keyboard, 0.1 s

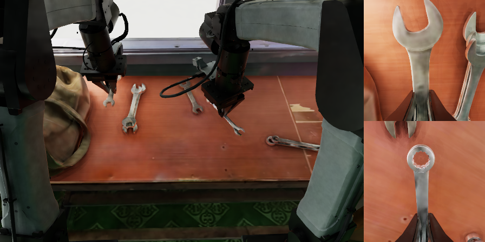R 110 487 402, 2 100 -3, 86 0 52, 8. L -181 498 485, -1 100 3, 100 0 2, 13. Camera 554, 1 80 60, 100 -2 0

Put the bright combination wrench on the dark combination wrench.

R> d14 s5 q2 x8 L> d4 s2 x13
